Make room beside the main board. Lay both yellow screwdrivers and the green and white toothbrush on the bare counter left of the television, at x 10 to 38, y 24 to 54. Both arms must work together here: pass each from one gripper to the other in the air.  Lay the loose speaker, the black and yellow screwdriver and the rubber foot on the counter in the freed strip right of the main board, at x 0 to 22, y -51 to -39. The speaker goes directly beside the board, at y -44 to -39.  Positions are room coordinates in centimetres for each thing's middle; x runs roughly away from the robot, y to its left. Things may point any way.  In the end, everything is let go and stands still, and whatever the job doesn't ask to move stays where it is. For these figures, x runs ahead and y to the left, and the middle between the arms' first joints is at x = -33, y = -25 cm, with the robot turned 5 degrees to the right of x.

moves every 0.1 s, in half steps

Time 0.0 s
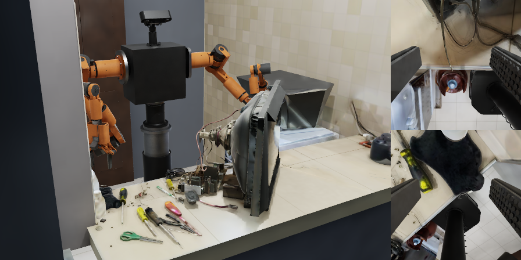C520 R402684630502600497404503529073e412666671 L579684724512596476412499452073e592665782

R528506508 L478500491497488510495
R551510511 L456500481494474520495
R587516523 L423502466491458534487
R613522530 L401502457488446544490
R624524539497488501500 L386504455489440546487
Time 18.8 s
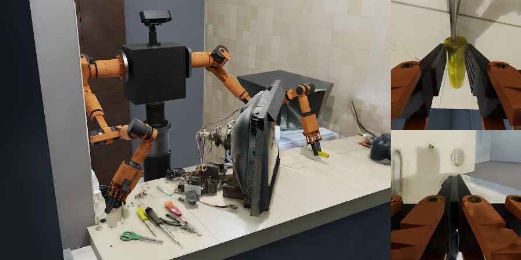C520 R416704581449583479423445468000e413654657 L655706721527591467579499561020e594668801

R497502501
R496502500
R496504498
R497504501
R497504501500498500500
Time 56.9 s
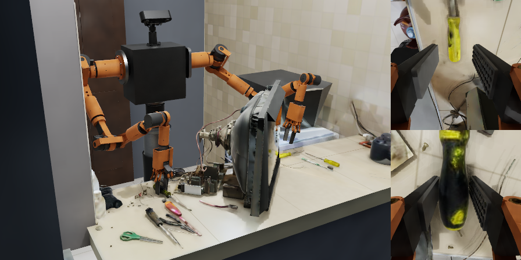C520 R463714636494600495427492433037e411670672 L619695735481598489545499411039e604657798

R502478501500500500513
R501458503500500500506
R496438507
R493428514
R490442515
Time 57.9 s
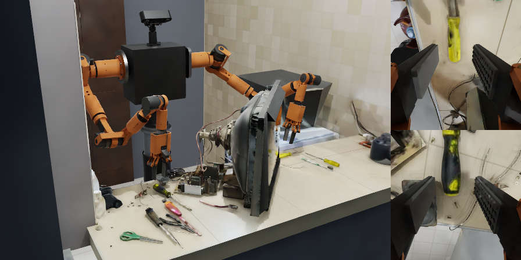C520 R460698639493600494427491432045e414665669 L619695735481598489545499411039e604657798

hold
hold
hold
hold
hold
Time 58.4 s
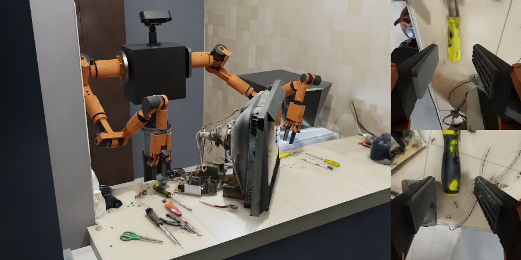C520 R460698639493600494427491432045e414665669 L619695735481598489545499411039e604657798

hold
hold
hold
hold
hold
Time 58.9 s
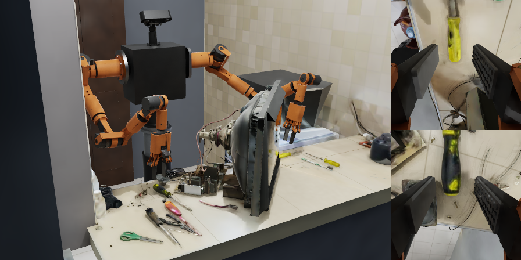C520 R460698639493600495427491432045e414665669 L619695735481598489545499411039e604657798

done
